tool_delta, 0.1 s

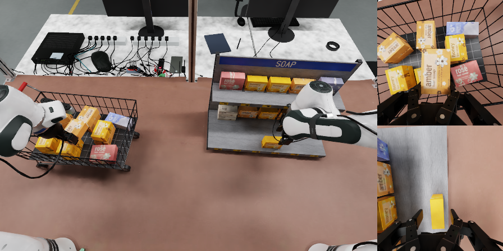R 429 876 495, -1 100 0, -10 0 -100, 68. L -475 749 410, 1 98 18, 95 4 -30, 63. Camera 1011, 0 84 54, 100 0 0

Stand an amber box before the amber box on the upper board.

R501500501500500500501 L499511486496501500460
